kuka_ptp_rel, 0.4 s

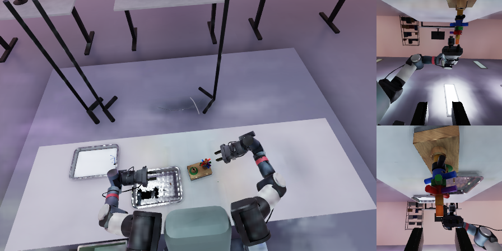R joints -49 -53 17 -71 -109 81 5, 403 -179 221, -2 80 -60, -100 -1 1, 34. L joints -31 51 -12 -58 141 96 22, 314 217 232, 1 -100 -2, 100 1 -2, 24. Camera -94 23 1422, 53 -3 -85, -9 -100 -2

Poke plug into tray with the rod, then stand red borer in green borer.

END
